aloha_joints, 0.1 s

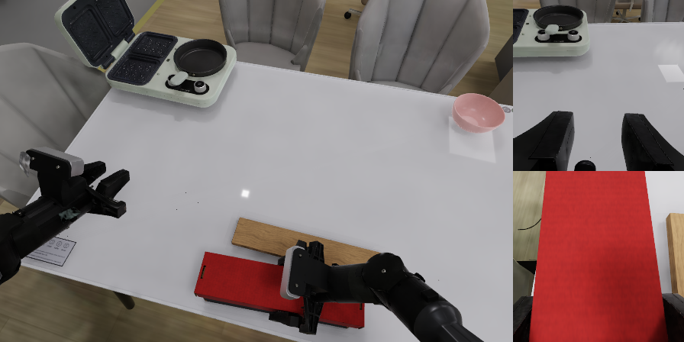R joints 27 98 -54 59 43 -108, 257 -16 70, -1 68 -73, 100 4 3, 79. L joints 22 67 -39 -83 32 95, 344 317 225, 89 -17 -42, -19 -98 0, 29. Camera 105 -3 695, 54 12 -83, 22 -97 0
[0.392, 1.177, -0.680, -1.456, 0.556, 1.661, 0.35, 0.480, 1.718, -0.942, 1.025, 0.750, -1.890, 0.94]

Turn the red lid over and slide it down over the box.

[0.392, 1.177, -0.680, -1.456, 0.556, 1.661, 0.36, 0.470, 1.758, -0.935, 1.053, 0.757, -1.933, 0.90]
